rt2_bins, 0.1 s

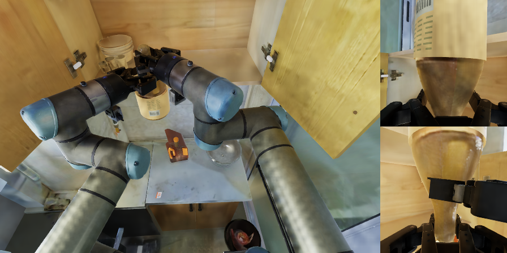R 460 103 896, 78 62 0, -62 78 1, 33. L 460 99 836, 79 -59 -13, 60 80 0, 72. Camera -50 -8 1123, 69 -2 -73, -5 -100 -3

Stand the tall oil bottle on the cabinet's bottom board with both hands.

0 128 130 144 128 128 128 254 128 130 144 128 128 129 157
